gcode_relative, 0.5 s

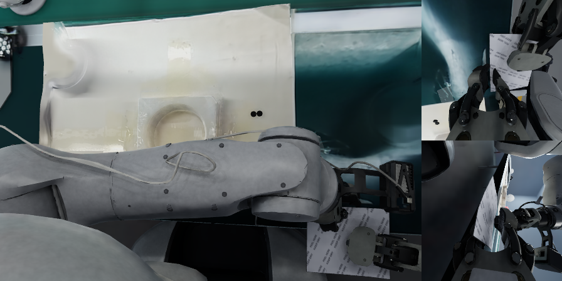R 92 -292 6, 14 97 -21, 8 20 98, 25. L 150 -273 12, -13 -34 -93, -99 2 13, 5. Camera 149 -201 721, 15 21 -97, 4 -98 -20

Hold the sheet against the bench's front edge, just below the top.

T1 G91 G1 X-0.2 Y2.1 Z1.1 A0.2 B0.4 C0.0 S0.0
T2 G91 G1 X-0.2 Y0.0 Z-0.4 A0.0 B0.0 C0.0 S4.8
